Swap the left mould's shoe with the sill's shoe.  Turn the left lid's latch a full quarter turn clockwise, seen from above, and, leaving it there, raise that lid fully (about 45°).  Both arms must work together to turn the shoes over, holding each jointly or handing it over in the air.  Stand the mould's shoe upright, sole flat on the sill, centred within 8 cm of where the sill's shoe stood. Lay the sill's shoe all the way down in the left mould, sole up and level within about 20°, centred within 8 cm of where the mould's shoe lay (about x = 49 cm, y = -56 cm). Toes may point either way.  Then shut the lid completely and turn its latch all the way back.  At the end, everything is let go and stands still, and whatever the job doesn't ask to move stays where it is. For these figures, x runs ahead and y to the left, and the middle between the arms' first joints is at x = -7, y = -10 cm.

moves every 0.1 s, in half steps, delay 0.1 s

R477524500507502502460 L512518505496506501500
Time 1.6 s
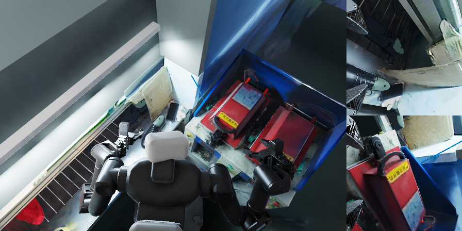C562 R607756350473559576594500534093e588768254 L438790383512558581599501484092e404774264

R454548499511506503460 L525534510492510502500
R440558499514506507460 L532544510490512503500
R440556499516506506460e358522456 L532542510490512503500e461490541
R442558499514506507460e390452380 L532544510488514503500e456486545
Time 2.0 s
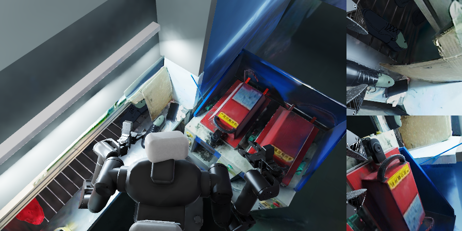C562 R599765350475552582595498531052e571772248 L443796385516562577598501478092e402775269

R442562492512506507460 L530546511489514505500
R446570489508506506467e482338329 L532544512490512503500
R447582487504508509481e491364385 L534544510490514503500
R447584495503504510495 L532544510490514503500e481492546
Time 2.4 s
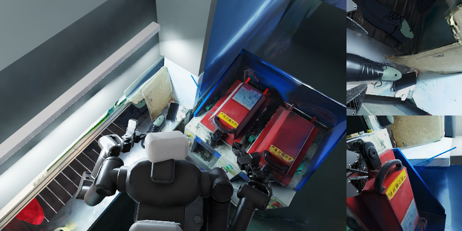C562 R589774352478540589597496526003e558756224 L449805387522568570595501469092e397773278

R449574511504502509500 L532544510491512504500e480492551
R457562524506504507500e504498499 L530544511489512505500
R460560529505504505500e513502503 L534544510488514503500
R460550527 L532542512490514503500
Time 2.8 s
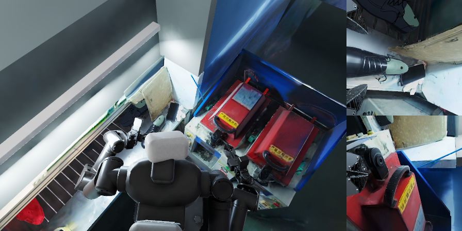C562 R581787355480535591598498522000e557749219 L455814389526573563592501461092e395773287

R461536531503500503500 L530544511490512503500
R463514526e532498504 L518528506494508502500
R465508515e542482495 L506510500e486488516
R461506502 Le482486511
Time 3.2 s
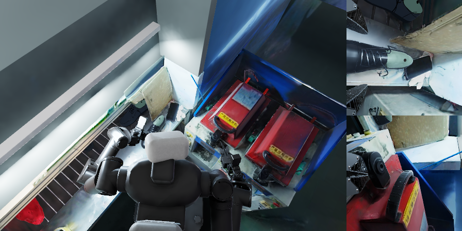C562 R574793360481533592598499521000e560751220 L460820391529576558589500455092e395773293

R463502499
R465498501e531478494
R466500503e544474495
R456498507
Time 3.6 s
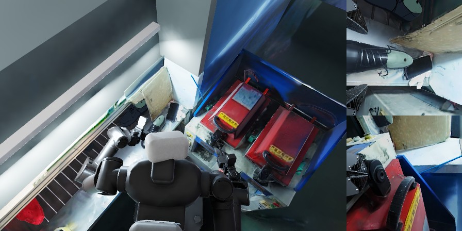C562 R570794361482534592598499520000e564747219 L460820391529576558589500454092e393771294

R456494514
R466492519e542500512 Le492492508
R469492525e554500517 Le490492509
R476492527
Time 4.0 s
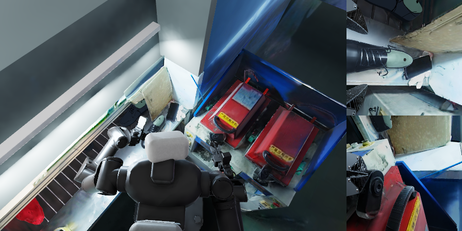C562 R562795363480535592598500521000e571746220 L460820391529576558589500454092e392771294

R480492528
R488492526
R493492522e528510520
R498492515e526502512
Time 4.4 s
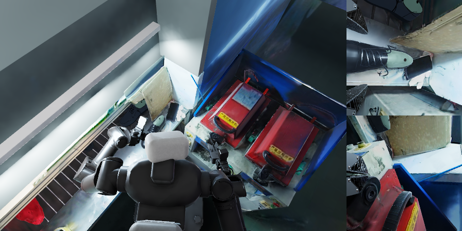C562 R559795367479535592598500522000e576749223 L460820391529576558589500454092e392770295

R500494508
R507480486
R512468468
R521460463506494490540
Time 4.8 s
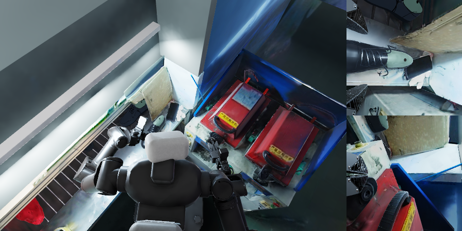C562 R559793367480534592598499522000e578748224 L460820391529576558589500454092e392770295

R531456469509488479540
R546450480513480470540e532442488
R554444486515476463540e536450495
R539474492508486475540
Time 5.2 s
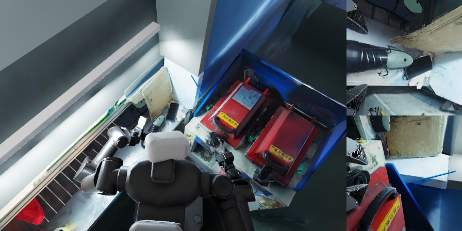C562 R565781361474529592593482532043e580737219 L460820391529576558589500454092e391770295

R518496497502496491540 Le493494506
R502502499500500500531 Le493494506
R500500500500500500518
R500500500500500500508
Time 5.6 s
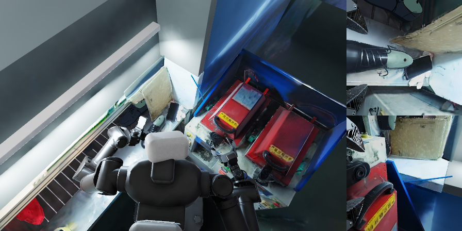C562 R569779361473529592590475535088e582734219 L460820391529576558589500454092e391769295

hold
hold
hold
R505498505503498497500e499508502
R519492518510492489500e499530513
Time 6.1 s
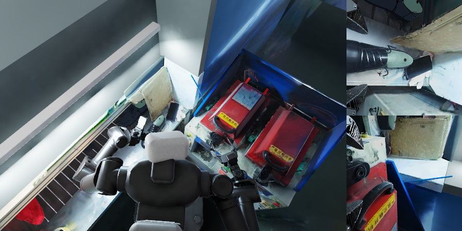C562 R569779361472529592590475535093e582735219 L460820391529576558589500454092e391769295

R542488534517486479500e499560529
R562486548523484471500e501584545
R576490553524484467500e501594560
R580496552521484463500e500596572
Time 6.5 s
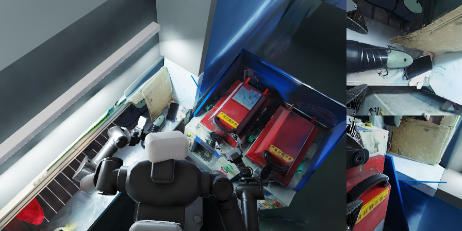C562 R576778367465523591580456541093e583746225 L460820391529576558589500454092e391769295

R582502547516486465500e500590581
R575508542511490470500e502574578
R562508533508492475500e503556567
R539504521505496486500e501534545
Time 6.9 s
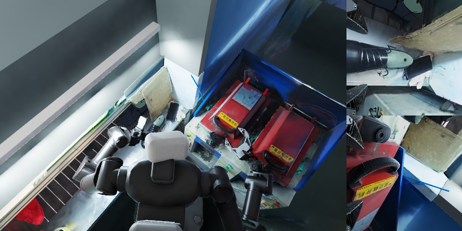C562 R590780375460523589562435545093e583762239 L460820391529576558589500454092e391769295

R520498511e499514519
R505498505
hold
hold
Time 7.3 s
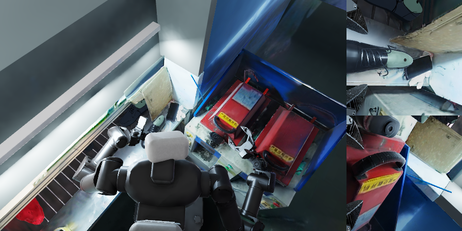C562 R594780377461523589559432544093e583765244 L460820391529576558589500454092e391769295

hold
R497504511 L504526507
R491506521 L508554514
R487506528 L509568512
R487506528 L513566511
R487506528 L512558513
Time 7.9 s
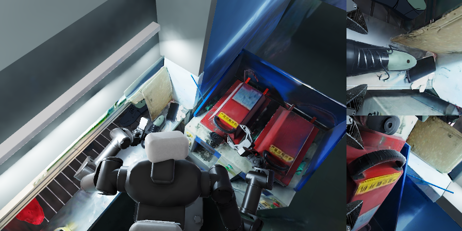C562 R592781381461524589559432544093e583767246 L461830394529576558589501455092e392770296

R485508529 L513554511
R485508529 L512546513
R485506529 L512542513
R492504519 L512538515
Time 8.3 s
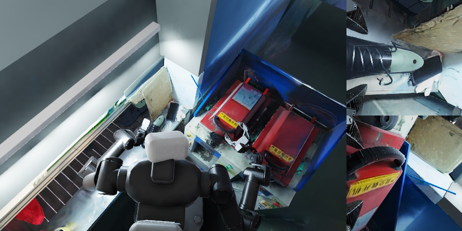C562 R590783386461524589559432544093e584769250 L463840397529576558589501455092e395772298

R496500507 L512538515
L508524508498502501460
L504508501498502501460
L502500501500500500460
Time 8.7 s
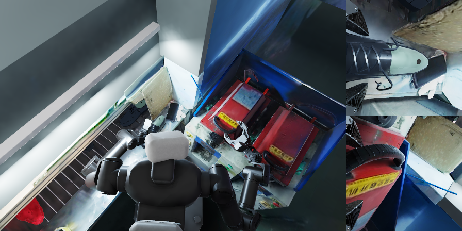C562 R589783388461524589559432544093e584769251 L464845400529577557589501454086e398773300

L504500499500500500460
L504500499500500500460
L503500497499500498460
hold
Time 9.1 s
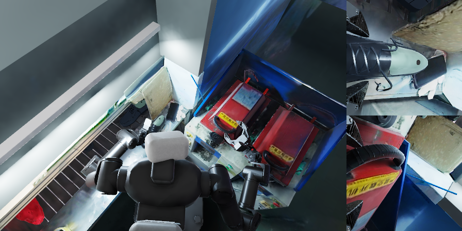C562 R589783388461523589559432544093e584769251 L464845400529577558589501454083e398773300

hold
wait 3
R500494500
R501486502
R501484502
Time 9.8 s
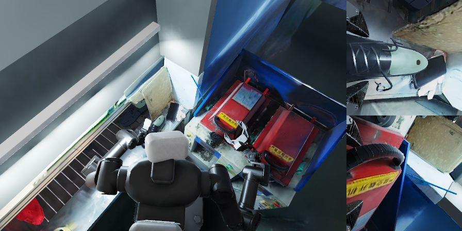C562 R589782388461523589559432544093e584769251 L464845400529576558589500454083e398773300

R503484503502500499500
R503484503504500499500
R502478506
R502474508508500498500
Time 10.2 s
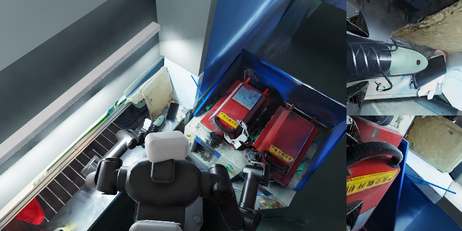C562 R589782388461524589559433544093e585769251 L464845400529576558589500454083e398773300

R502468508510500497500
R503464510510500499500
R503460512510500499500
R503456512508502500500
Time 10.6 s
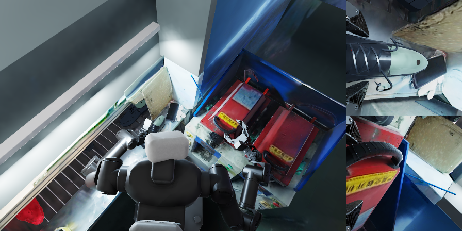C562 R589781388460524589558432545093e585769252 L464845400529576558589500454083e398773300

R505452511507502502500
R505444511509502502500
R505438511509502502500
R505430511511504501500
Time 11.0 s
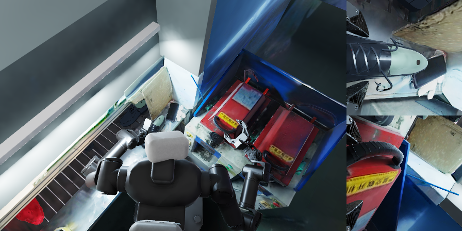C562 R589782389461527588559434546093e585769252 L464845400529576558589500454083e398773300

R505428511511504501500
R505428511511502501500
R505428511511502501500
R507428511510502499500
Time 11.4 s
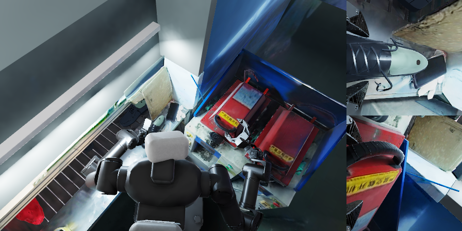C562 R589779389462529588560436547093e585768251 L464845400529576558589500454083e398773300

R507430511510502499500
R507432511510502499500
R507434511510504499500
R507432511510504499500
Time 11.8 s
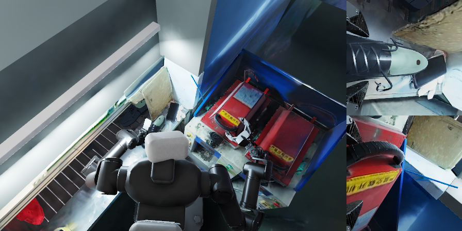C562 R590775389463530588561437548093e586768251 L464845400529576558589500454083e398773300

R507432511508504500500
R507432511508502500500
R507432511510502499500
R509432512510502499500
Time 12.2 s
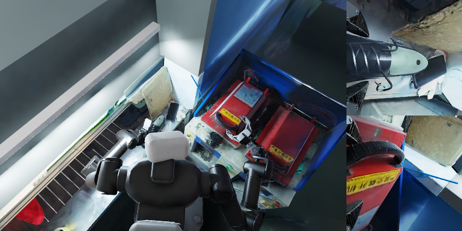C562 R590771389465532588563439548093e588767251 L464845400529576558589500454083e398773300

R509432512510502497500
R509432512508504498500
R511432512508504498500
R512426513508504498500
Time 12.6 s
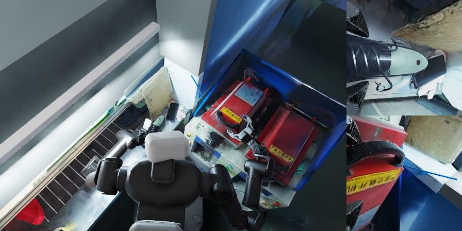C562 R591768390465534588565441548093e590766253 L464845400529576558589500454083e398773300

R512424513508504498500
R514422515508502498500
R514424515508502498500
R516424514508504498500
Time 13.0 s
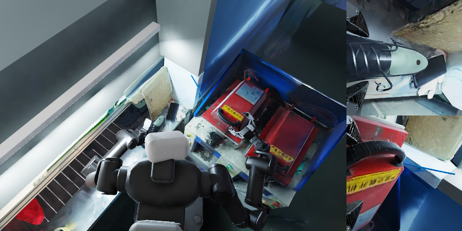C562 R592762391466536587566444550093e593765255 L464845399529576557589500454083e398773300

R516426514506504498500
R516426514505504497500
R517428516507502496500
R517428516508502498500
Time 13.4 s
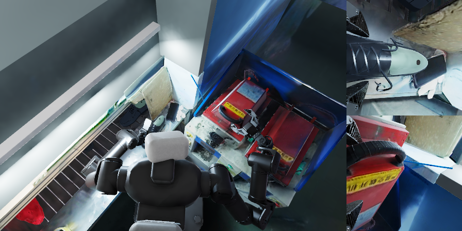C562 R593757392466539586568447551093e597764259 L464845399529576557589500454083e398773300

R519430516506502498500
R519430518506502498500
R519430518506502498500
R519432518506502498500
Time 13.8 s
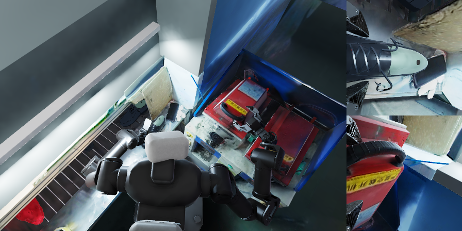C562 R595750394465541584569450553093e603761264 L464845399529576557589500454083e398773300

R521434517508500498500
R521434517506502498500
R523436517506502498500
R523434519505502497500
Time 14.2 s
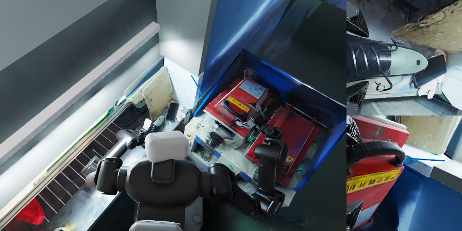C562 R596745395463543582569453555093e607758269 L464845399529576557589500454083e398773300

R523434519504502499500
R525434518506504498500
R525436518506504498500
R523440517504502499500
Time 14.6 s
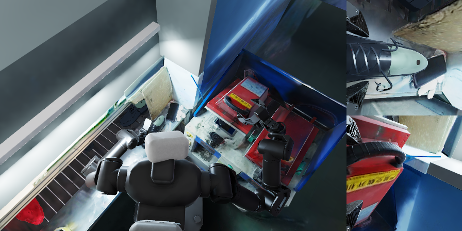C562 R597739397462545581569456557093e612753274 L464845399529576557589500454083e398773300

R523440519
R526440520506504498500
R526440520504504499500
R526440520
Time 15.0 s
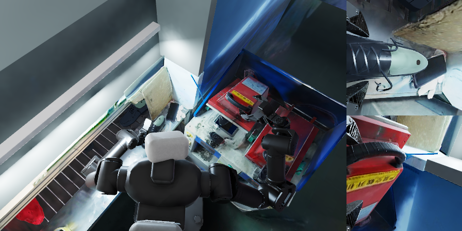C562 R599734400461548579570460559093e616746279 L464845399529576557589500454083e398773300

R526440520505502497500
R526442520504502499500
R528442520504504499500
R522450515506504498500
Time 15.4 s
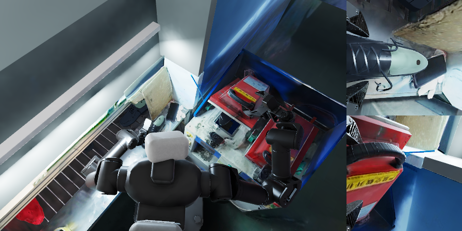C562 R601729402459550577569462561093e620740283 L464845399529576557589500454083e398773300

R523450517507504496500
R525448518505504497500
R528444522505504497500
R528442522506502498500
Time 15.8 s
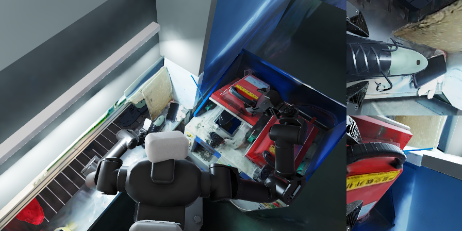C562 R603725404459552575569464562093e622734286 L464845399529576557589500454083e398773300

R528444522508502498500
R529442523507504496500
R529444523505504497500
R526448520507504496500
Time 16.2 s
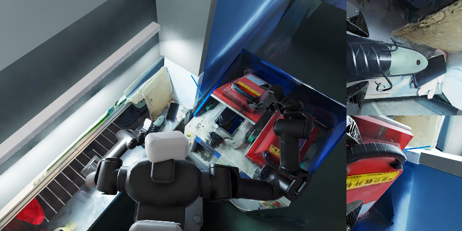C562 R605720407458553573568466564093e624726288 L464845399529576557589500454083e398773300

R526450520508504498500
R528448522508504498500
R531444525507504496500
R532444527507504496500
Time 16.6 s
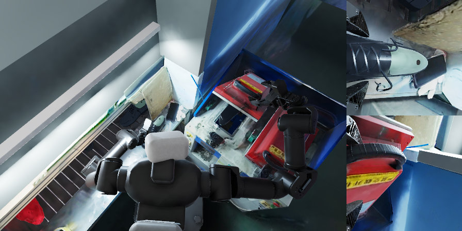C562 R606717409457555572568467566093e625718289 L464845399529576557589500454083e398773300

R532444527505504497500
R532446527505506497500
R532446527507506496500
R528454522507504496500
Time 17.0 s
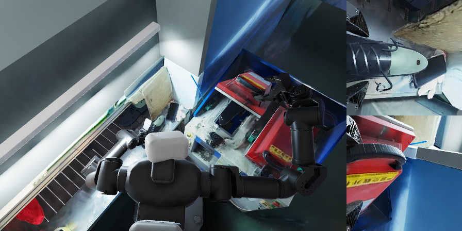C562 R609711413457556571567468567093e626704289 L464845399529576557589500454083e398773300

R528458520505504497500
R529454525506504498500
R532450529506504498500
R534450528505506497500
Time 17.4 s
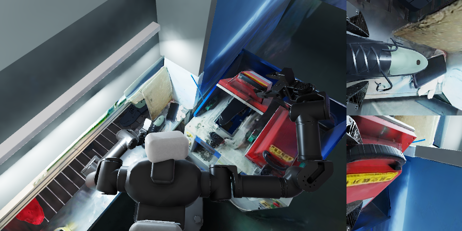C562 R611708415456557569566469568093e624693290 L464845399529576557589500454083e398773300

R532454529505506497500
R532454527506504498500
R530454529506504498500
R527460524506504498500
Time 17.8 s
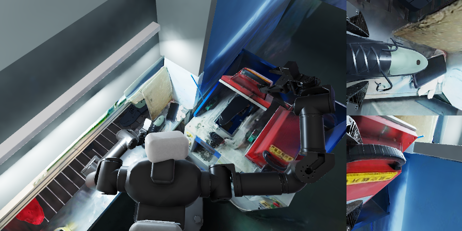C562 R614704419456559568566470569093e621684294 L464845399529576557589500454083e398773300

R518478512506504498500
R506494500504504499500
R503502495
R498510492502502499500
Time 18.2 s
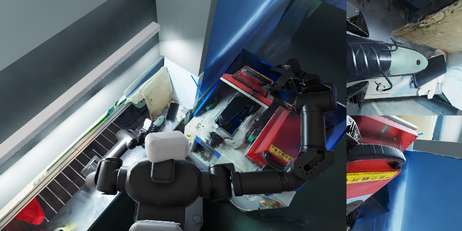C562 R615702420457558569566468568093e621683295 L464845399529576557589500454083e398773300

R494512493
R499498488
R508486481
R510480477
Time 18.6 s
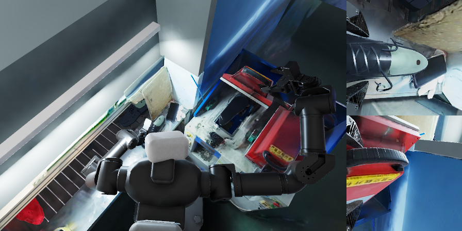C562 R615703418458559569567468567093e622685293 L464845399529576557589500454083e398773300

R510482477
R509482479
R509482479
R510482477
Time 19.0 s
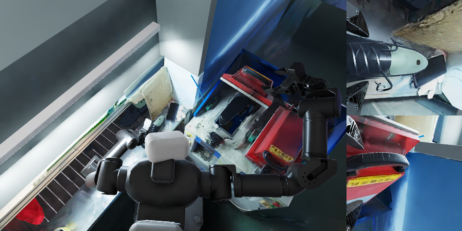C562 R618700413458558569567468567093e623687290 L464845399529576557589500454083e398773300

R508484481
R502490493
hold
hold
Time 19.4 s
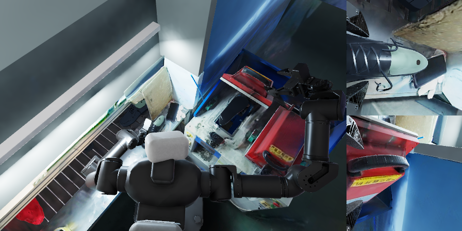C562 R619698411458558570567468567093e623688289 L464845399529576557589500454083e398773300

hold
R454484483505502495500 L503464512504500499490
R411470467510506489500 L506430523508500498490
R376448462517502485500 L493424512510502497490
R378444461516502483500 L471436499510500499490
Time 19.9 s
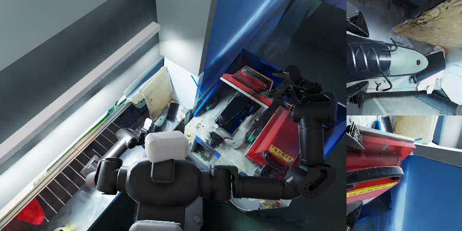C562 R609696407464558573568463563093e625693286 L466840398531576556588499453083e396772299

R385460462512504484500 L449470462505502503490
R389474463509506485500 L445484438502506501490
R395502471499510490500 L441486433504508501490
R403522478492512494500 L440486435506508500490
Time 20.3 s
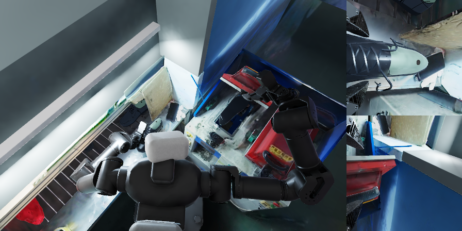C562 R586689400473556578568453557093e623689284 L458837388533576556587499450083e386766291

R412556488481514497500 L439488433504506501490
R418576495475516500500 L439490431503506503490
R424596501468518504500 L443488430504508501490
R427606505465520507500 L444488430504510501490
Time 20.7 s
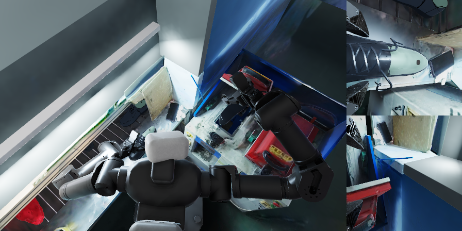C562 R567701398481566572574461555093e616672286 L447837372536576555584499446083e374751280

R444610506467524509500 L442492428503510503490e460406465
R458614507471526508500 L444492430503510503490e471412466
R484612508482532509500 L446492429502508501490
R502610508488538509500 L446492429502508501490
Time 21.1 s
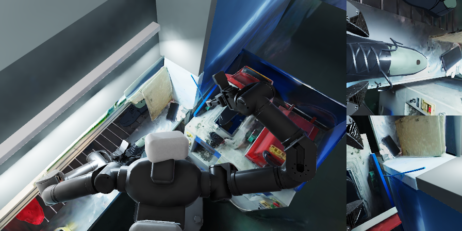C562 R556722400488578561585477547093e607660295 L435837355539576552580500441083e366733272

R530612503496544509500 L450494436502506499490
R549608504506548507500 L452496444504504501490
R564610500511550510500 L457502455
R572608500513552509500 L463506462
